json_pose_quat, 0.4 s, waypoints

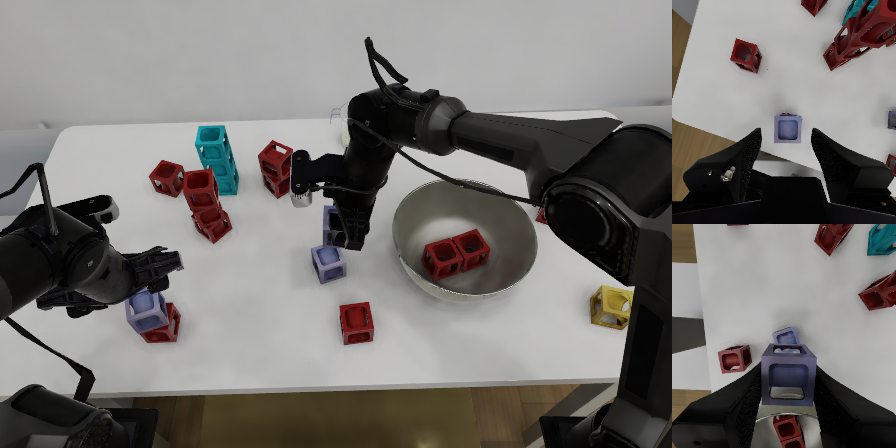R 292 8 123, -1 25 -97, 100 0 -1, 45. L 185 288 129, 31 12 -94, 35 -94 -1, 67. Camera -123 0 695, 59 2 -81, 1 -100 -2
{"right": {"position": [0.292, 0.008, 0.123], "rotation": [0.091, -0.703, -0.700, -0.087], "gripper": 0.045}, "left": {"position": [0.185, 0.288, 0.129], "rotation": [0.033, -0.970, -0.175, -0.165], "gripper": 0.067}}

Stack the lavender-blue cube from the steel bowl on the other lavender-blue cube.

{"right": {"position": [0.293, 0.024, 0.087], "rotation": [0.091, -0.703, -0.700, -0.089], "gripper": 0.020}, "left": {"position": [0.187, 0.286, 0.106], "gripper": 0.068}}
